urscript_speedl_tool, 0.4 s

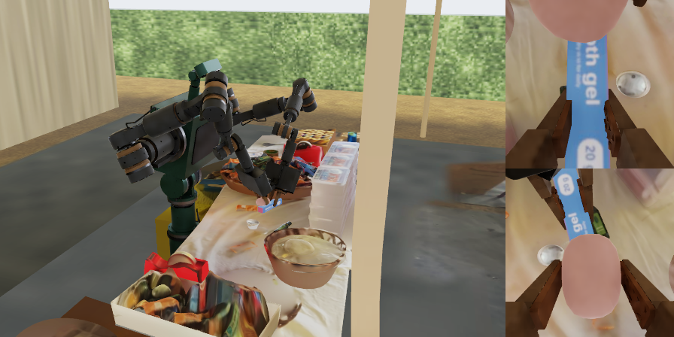R 37 750 1716, 34 91 25, 57 1 -82, 37. L 75 783 1761, -32 87 -39, -76 1 64, 18. Camera 906, 0 34 94, 100 0 0

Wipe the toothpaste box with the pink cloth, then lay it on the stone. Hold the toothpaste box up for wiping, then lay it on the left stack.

speedl(in_tool([-0.003, 0.000, 0.008, 0.00, 0.00, 0.00]), a=5) # right
rq_move(193) # right
speedl(in_tool([0.000, 0.000, 0.000, 0.00, 0.00, 0.00]), a=5) # left
rq_move(246) # left
